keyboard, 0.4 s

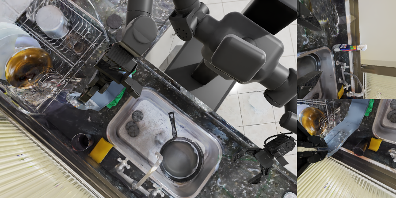R -236 767 100, -64 68 -36, -17 -59 -79, 9. L 393 980 -210, -77 25 -59, -61 0 80, 108. Camera 1141, 0 99 13, 100 0 0

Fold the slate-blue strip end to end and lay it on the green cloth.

R> a17 f39 s18 q1 x9
